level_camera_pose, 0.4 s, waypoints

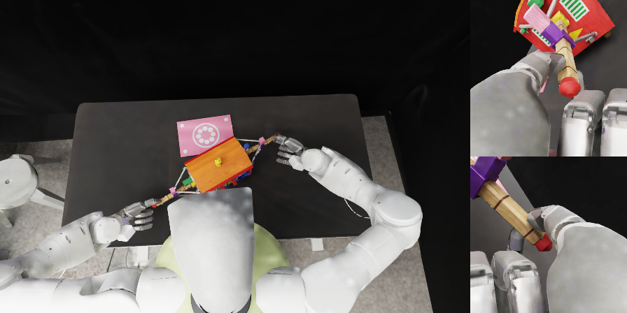R 158 1111 467, -87 1 49, -1 -100 0, 13, tips -38 -82 195, -36 -101 195, -20 -74 103, 1 -77 96, 20 -84 87. L -246 1112 224, 94 0 35, 0 100 0, 13, tips -41 82 195, -40 103 195, -20 74 102, 0 76 96, 18 82 86. Camera 1217, 1 94 33, 100 -1 0
R540778367413501549499400500013t500500500i500500500m500500500r500500500l500500500 L438778306594500535500600500013t500500500i500500500m500500500r500500500l500500500

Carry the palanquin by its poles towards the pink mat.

R540776367413501549499400500000 L438776307593499536501600501000
